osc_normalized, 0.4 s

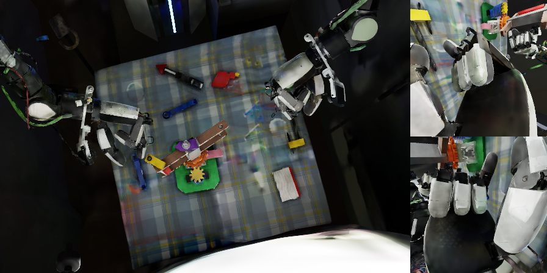R 467 -184 49, 49 5 -87, 7 -100 -1, 27, tips 39 102 72, 40 49 77, 22 77 8, 37 76 -6, 51 75 -20. L 458 223 75, 30 0 -95, 4 -100 1, 25, tips 45 -95 68, 42 -43 69, 27 -70 9, 41 -69 -5, 55 -66 -17. Camera 666 -52 1104, -19 5 -98, 23 97 0

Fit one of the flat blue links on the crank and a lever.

[0.000, 0.000, 0.000, 0.000, 0.000, 0.000, 0.28, 0.000, 0.000, 0.000, 0.000, 0.000, 0.000, 0.000, 0.000, 0.000, 0.000, 0.000, 0.000, 0.000, 0.000, 0.000, -0.028, 0.027, -0.072, 0.022, 0.037, -0.016, 0.35, 0.000, 0.000, 0.000, 0.000, 0.000, 0.000, 0.000, 0.000, 0.000, 0.000, 0.000, 0.000, 0.000, 0.000, 0.000]
